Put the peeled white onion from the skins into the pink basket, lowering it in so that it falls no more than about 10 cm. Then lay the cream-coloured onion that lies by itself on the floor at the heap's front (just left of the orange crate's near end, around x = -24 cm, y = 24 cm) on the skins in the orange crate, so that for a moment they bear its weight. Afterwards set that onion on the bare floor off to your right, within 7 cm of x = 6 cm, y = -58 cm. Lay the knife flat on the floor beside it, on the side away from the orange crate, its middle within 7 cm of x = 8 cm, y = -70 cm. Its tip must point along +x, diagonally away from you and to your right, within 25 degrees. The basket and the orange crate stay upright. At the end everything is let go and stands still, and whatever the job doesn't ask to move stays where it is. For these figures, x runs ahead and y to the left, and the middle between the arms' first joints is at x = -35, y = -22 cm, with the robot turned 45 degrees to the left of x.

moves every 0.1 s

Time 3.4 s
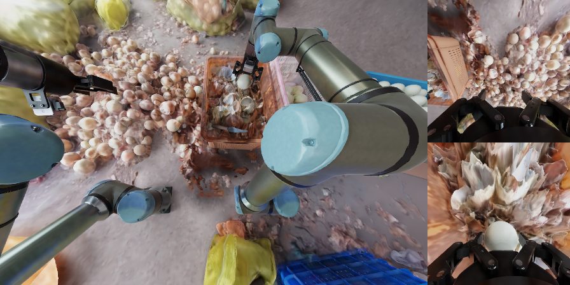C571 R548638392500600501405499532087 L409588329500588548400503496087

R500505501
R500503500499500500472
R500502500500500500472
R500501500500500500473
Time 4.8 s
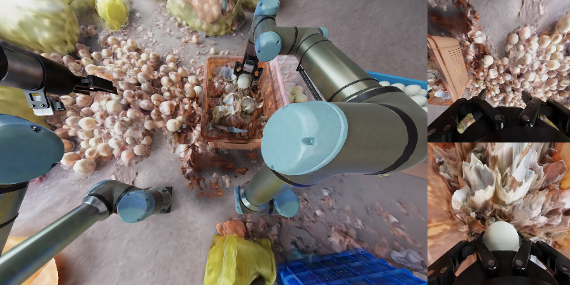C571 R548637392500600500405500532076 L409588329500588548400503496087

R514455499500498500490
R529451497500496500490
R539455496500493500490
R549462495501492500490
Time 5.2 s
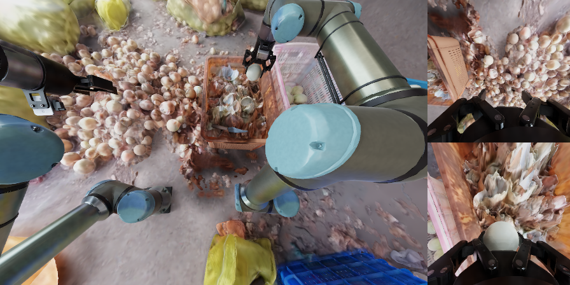C571 R559621391500600500404500527076 L409588329500588548400503496087

R550463495501492500490
R551466494501492500490
R551465494500492500490
R551466494500492500490
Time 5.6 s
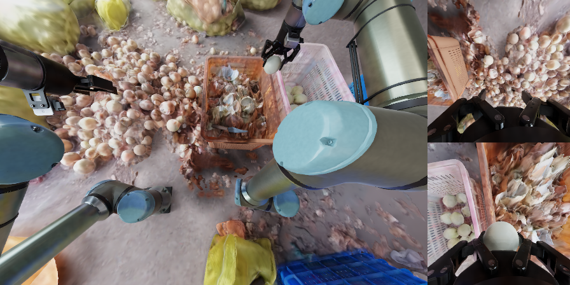C571 R577609388500600500401500516076 L409588329500588548400503496087

R551465494500493500490
R551465494501493500490
R552465494501492500490
R551466493500492500490
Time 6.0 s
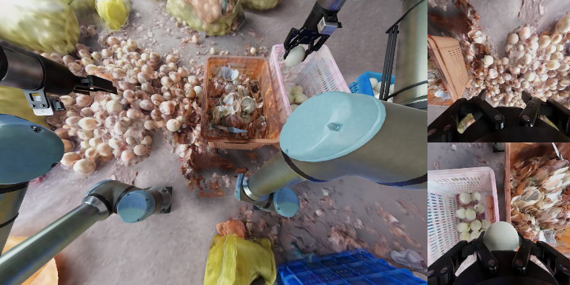C571 R595597386499600500400499507076 L409588329500588548400503496087

R551466494500492500490
R547471495500493500490
R544474496500493500490
R525485497500496500490
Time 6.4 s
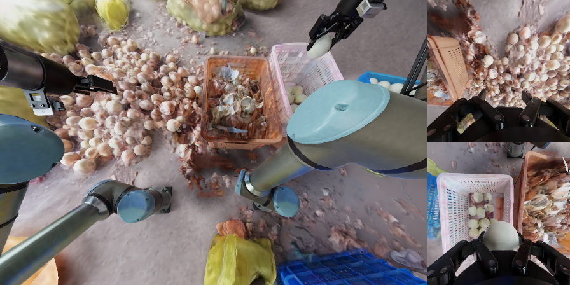C571 R610587384499600500400499499076 L409588329500588548400503496087

R511493499
hold
hold
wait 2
R502505502
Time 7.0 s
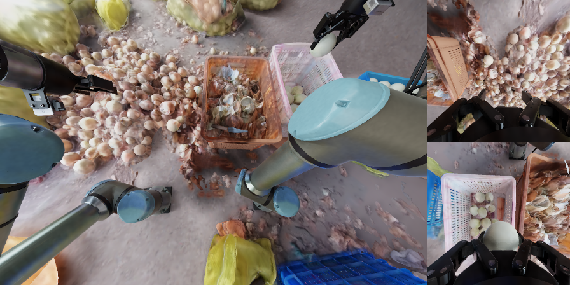C571 R613586384499600500400499497076 L409588329500588548400503496087

R508522508
R516546515
R524572520
R527592520
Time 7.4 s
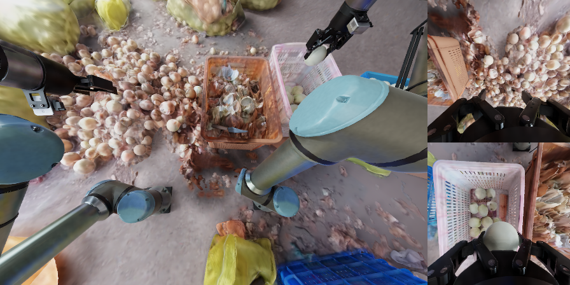C571 R619603390500600501400500497076 L409588329500588548400503496087

R527606515
R525613507
R521615498
R516610489
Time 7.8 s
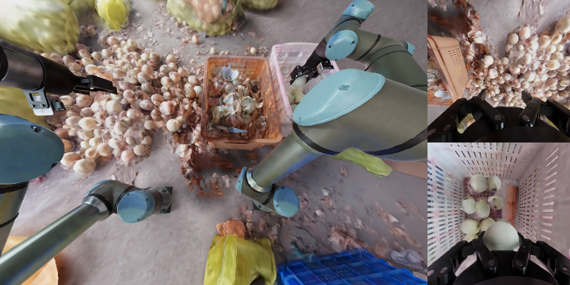C571 R626638392500600501400500497076 L409588329500588548400503496087

R510600482
R505584478
R501564480499501500490
R500540485
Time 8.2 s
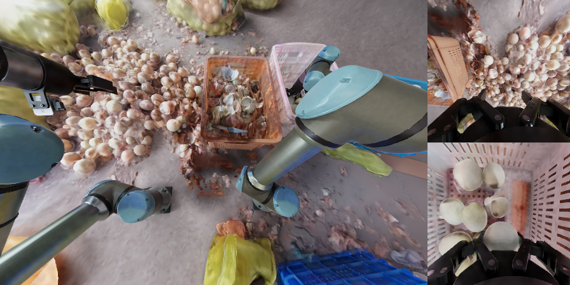C571 R629671385500600500400500498076 L409588329500588548400503496087

R501519493
R501506497
R501502499
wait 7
R500504500
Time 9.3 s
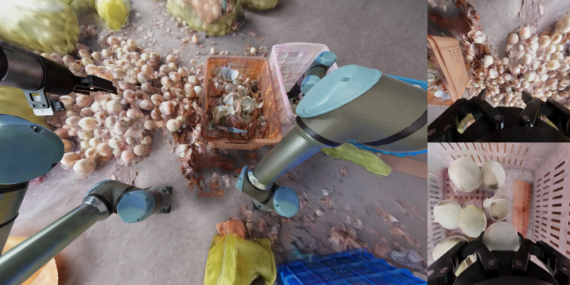C571 R629674384500600500400500498076 L409588329500588548400503496087

R500508500500499499490
R500509500
R500507500
R499504500
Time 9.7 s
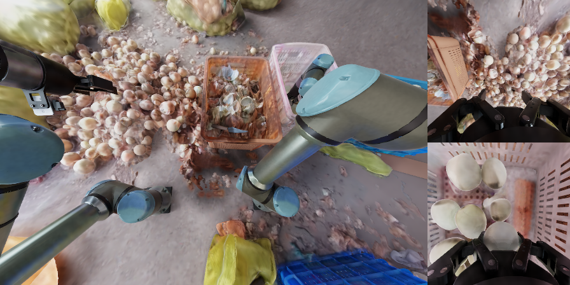C571 R629677383500600500400500497076 L409588329500588548400503496087

R499503500
R499501500500500500514
R499500501500500500512
R499500501500500500512
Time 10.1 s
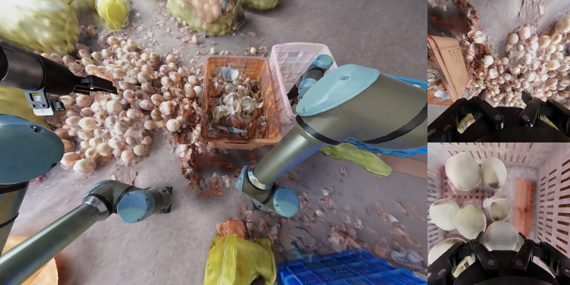C571 R629678383500600500400500497085 L409588329500588548400503496087

R499500501500500500505
hold
hold
R500491500
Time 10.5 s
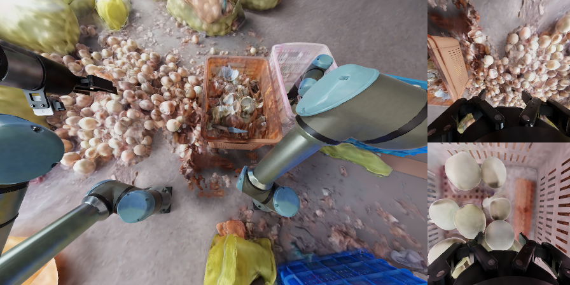C571 R629678384500600500400500497088 L409588329500588548400503496087

R500482500
R500460500
R500444501
R499432501
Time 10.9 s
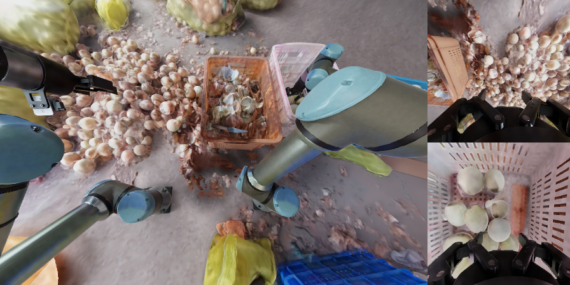C571 R629664384500600499400500497088 L409588329500588548400503496087

R498432501
R496432500
R494432500
R492431500
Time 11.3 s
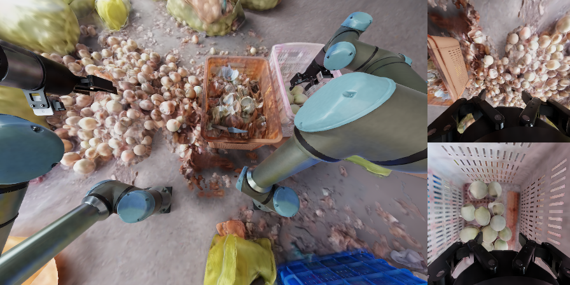C571 R627640384500600499400500497088 L409588329500588548400503496087

R492431501
R492432501
R492432501
R492437500
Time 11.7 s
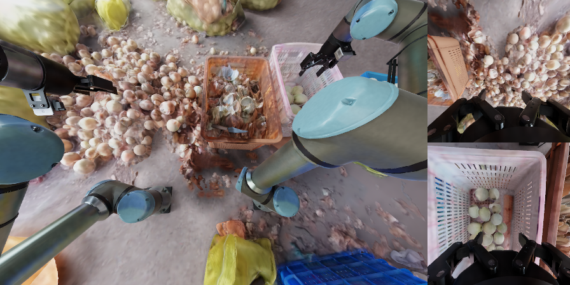C571 R625618384500600499400500497088 L409588329500588548400503496087

R493441500
R496465500
R498484500
hold
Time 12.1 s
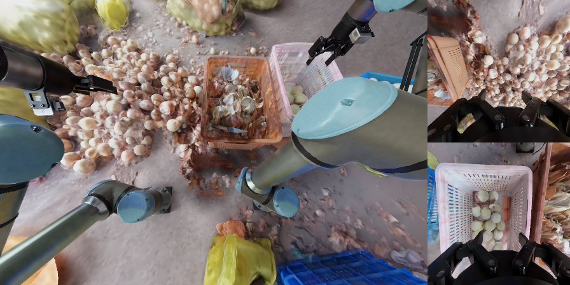C571 R623604384500600500400500497088 L409588329500588548400503496087

hold
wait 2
L504508506498500500500
L514530521494499499500
L529563540488498497500
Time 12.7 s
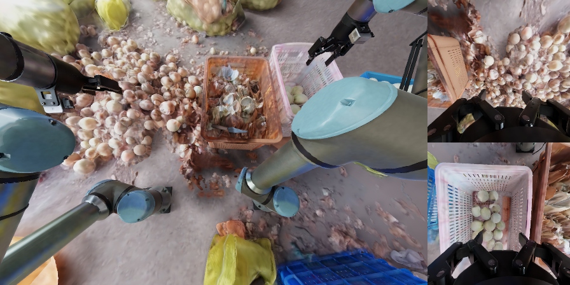C571 R623604384500600500400500497088 L412594334500590545400503495087

L540596551482496496500
L546620548478495497500
L547636537477494498500
L543638520477493499500
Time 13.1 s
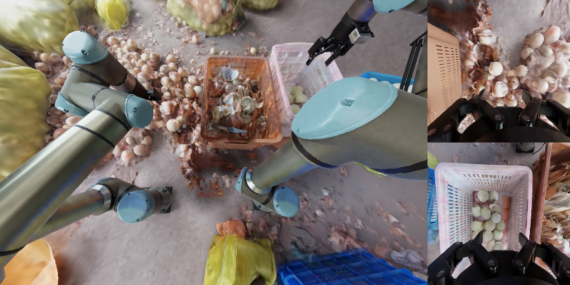C571 R623604384500600500400500497088 L428637349502598520401504487087

L535627505479493500500
L525602494483494501500
L515566492489497501500
L506529495495499501500
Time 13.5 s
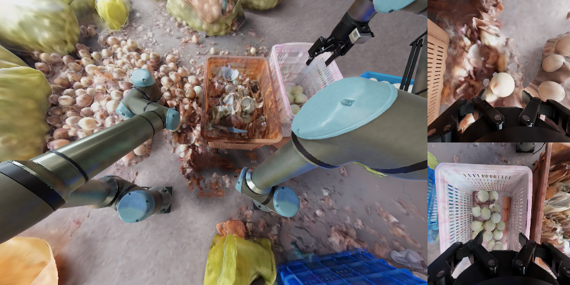C571 R623604384500600500400500497088 L436670348500600501402500481087

L501507498
hold
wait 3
L500506499500507500500
L500512499500515500500
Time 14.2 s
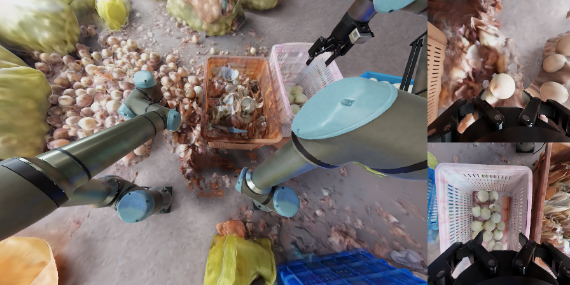C571 R623604384500600500400500497088 L436672348500600500402500482087

L500517499500521500500
L500518499500521500500
L500517499500520500500
L500517499500520500500
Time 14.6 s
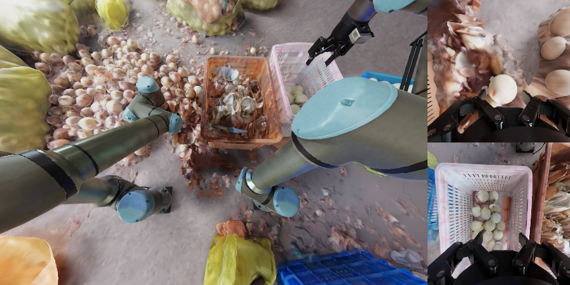C571 R623604384500600500400500497088 L436678348500600500400500508087

L500517499500521500500
L500518499499521500500
L500516499499513500500
L500515500500505500500
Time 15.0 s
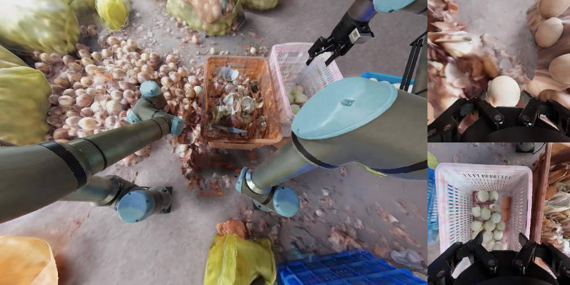C571 R623604384500600500400500497088 L436683347500600500405500532087

L500513500
L500513500
L500510500
L500509500
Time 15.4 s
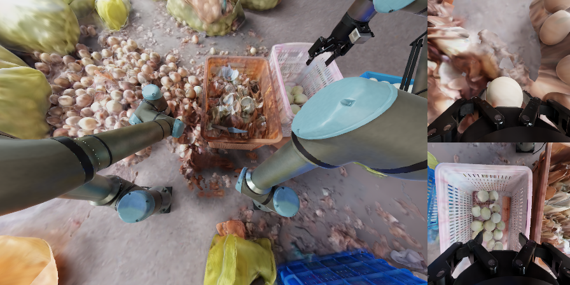C571 R623604384500600500400500497088 L436688348500600500405500532087

L500506500
L500505500
L500503500499500500477
L500502500499500500477
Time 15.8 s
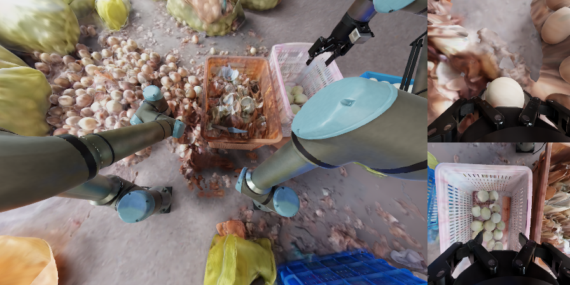C571 R623604384500600500400500497088 L436689347500600500405500532084

L500501500500500500478
L500500500500500499483
L500500500500500499483
L500500500500500500483
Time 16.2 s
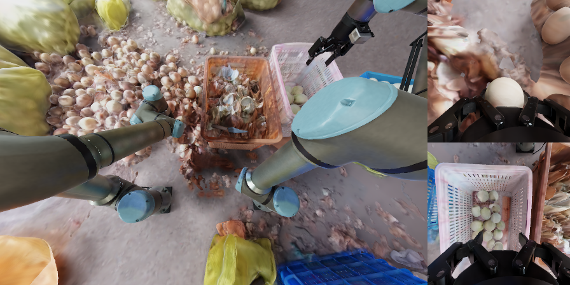C571 R623604384500600500400500497088 L436689347500600500405500532082

hold
hold
hold
hold
L500492500
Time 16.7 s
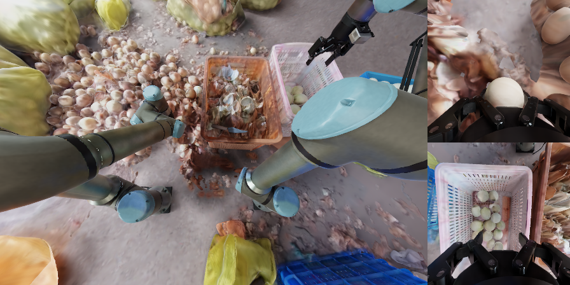C571 R623604384500600500400500497088 L436689347500600500405500532082

L500483500
L501461501
L503445503
L508433505
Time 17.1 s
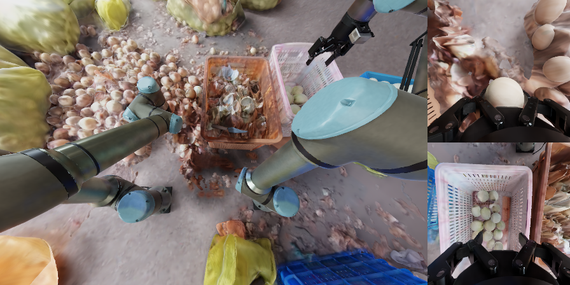C571 R623604384500600500400500497088 L437675348500600500405500532082

L512433505
L518435508
L522437509
L529440513501501499490
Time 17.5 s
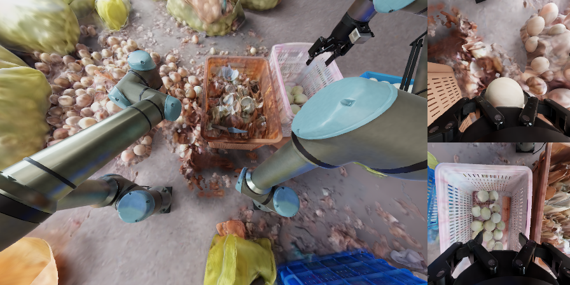C571 R623604384500600500400500497088 L443652350500600500405500532082

L533442513503501498490
L539446516503501497490
L542449517503500497490
L547454520503500497490
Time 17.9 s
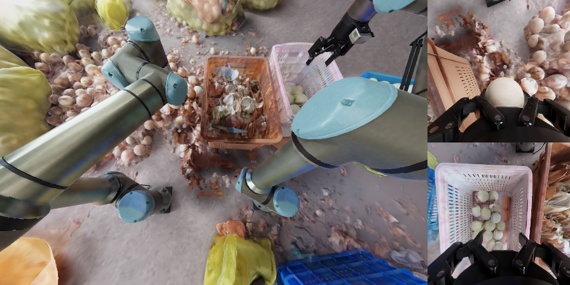C571 R623604384500600500400500497088 L457633356503600503406502533082

L549458520503500498490
L551461520503500498490
L551462521503500498490
L552463521503500498490
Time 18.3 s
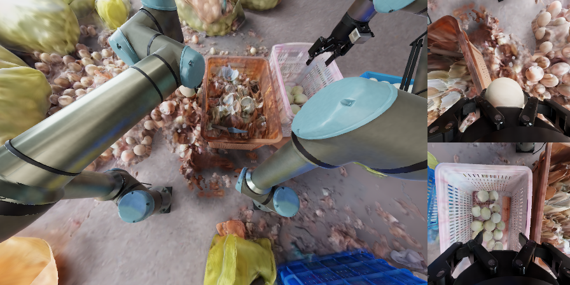C571 R623604384500600500400500497088 L475619363506600507406503533082

L552462521503501498490
L552462521503501498490
L551462521503500498490
L548465519502500498490
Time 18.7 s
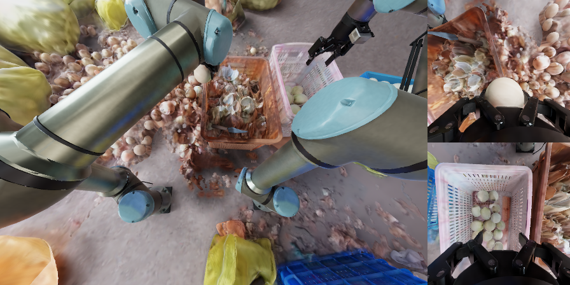C571 R623604384500600500400500497088 L492607370508599510406504534082

L544468518502500498490
L526481511
L512492505
hold
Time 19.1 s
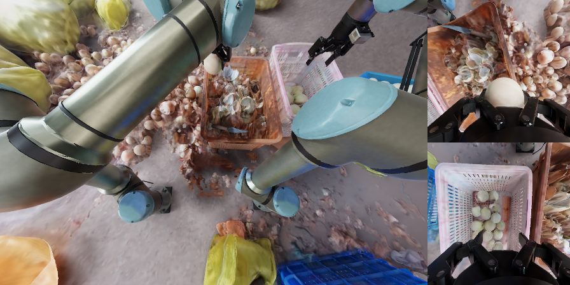C571 R623604384500600500400500497088 L503599374510599512406505534082

hold
L510507506501500500490
L536525521504501498490
L570549537507502496490
L595569545509502494490
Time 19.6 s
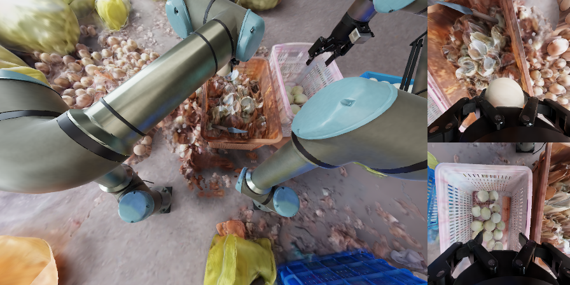C571 R623604384500600500400500497088 L519610382513598518407506535082

L601578540508502494490
L589571530508502494490
L560550517505502496490
L528524507503501498490
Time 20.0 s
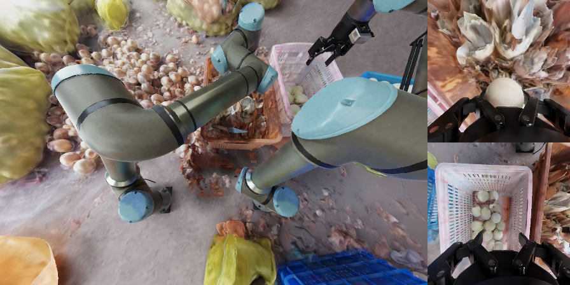C571 R623604384500600500400500497088 L547633392520595525408509538082

L507507502
hold
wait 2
L499504500
L499509500499499501490
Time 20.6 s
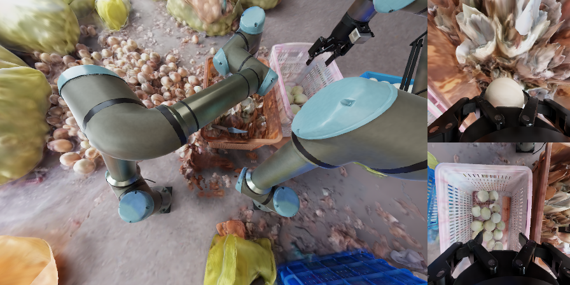C571 R623604384500600500400500497088 L548634392520595526408509538082

L499511500
L500511501
L500508501
L500508500
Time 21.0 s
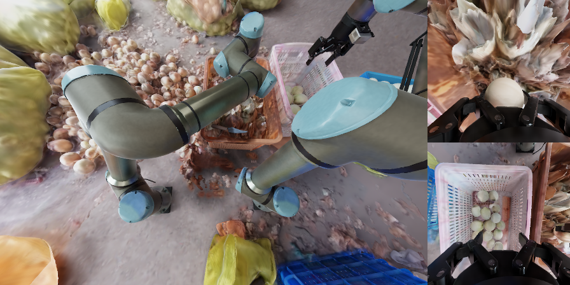C571 R623604384500600500400500497088 L548637392519595525408508538082

L500505500
L500504500
L500503500500500500514
L500502500500500500506
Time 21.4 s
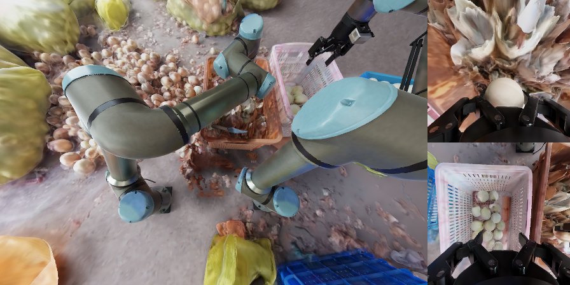C571 R623604384500600500400500497088 L548638392519595525408508538082

L500502500500500500506
hold
hold
hold
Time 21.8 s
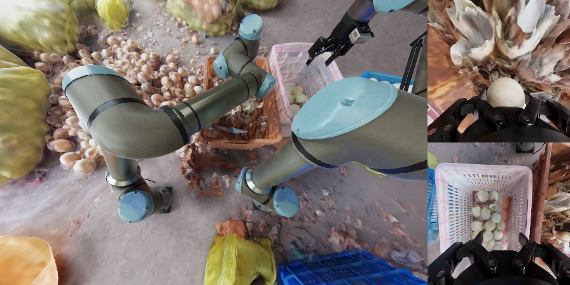C571 R623604384500600500400500497088 L548638392519595525408509538087

L499493499
L498484498
L492463496
L487447495
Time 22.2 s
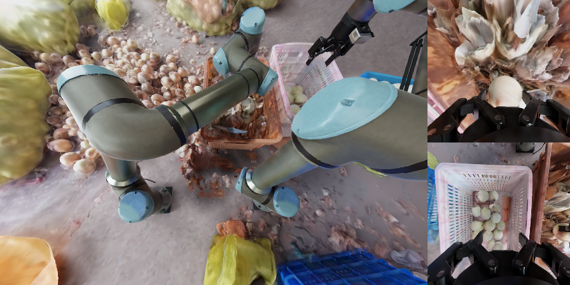C571 R623604384500600500400500497088 L547632391518595525408508538087

L471444498502498500500
L459450501503495500500
L448457505503493501500
L446461505502493501500
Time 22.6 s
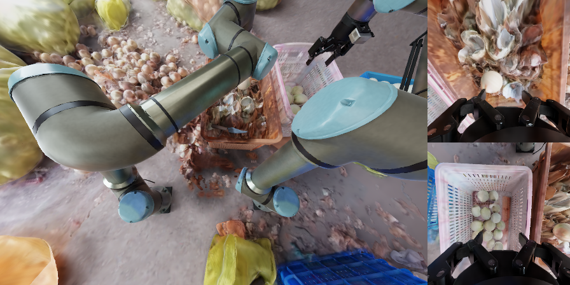C571 R623604384500600500400500497088 L535616392517595528406507533087

L444463506502493501500
L444463505503493501500
L444463506503493501500
L444463506503494501500
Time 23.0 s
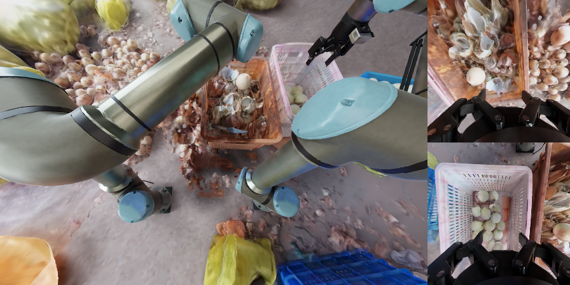C571 R623604384500600500400500497088 L515603394513594532403505525087

L444463506502494501500
L445462505503494501500
L445462505503493501500
L444462505503493501500
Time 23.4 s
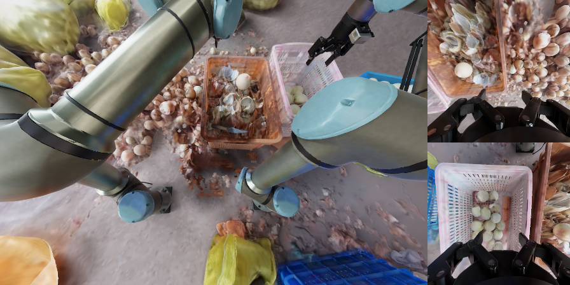C571 R623604384500600500400500497088 L492589396508593536401502516087

L444462506503493501500
L444462506503494501500
L448465505503494501500
L452467504502494501500
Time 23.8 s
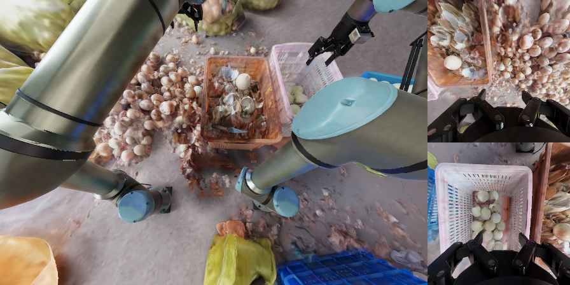C571 R623604384500600500400500497088 L473577399504592539400500508087

L472480502501496501500
L488490501
L500498500
hold
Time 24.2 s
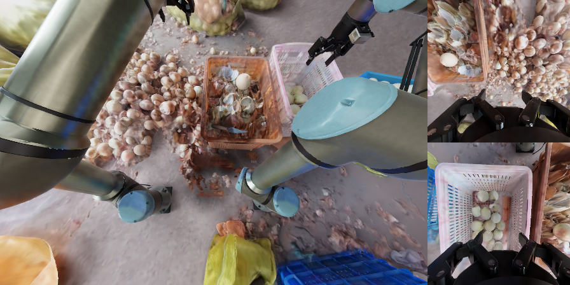C571 R623604384500600500400500497088 L468574399502592540400500506087

hold
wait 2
R497501501
R488503504500503500500
R474506509500506500500
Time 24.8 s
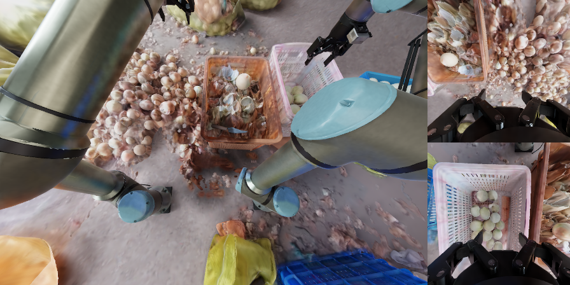C571 R620604385500600500400500499088 L468573399502592540400500506087

R460510513500509500500
R448513515500510500500
R439517515500512500500
R431518514500514500500
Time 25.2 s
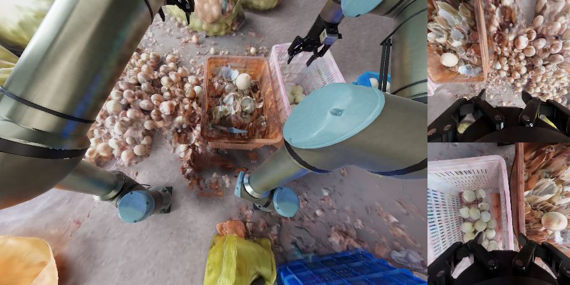C571 R604607389501600500401501511088 L468573399502592540400500506087

R426519512500515500500
R423519509500515501500
R423519505500515501500
R424519501500515500500
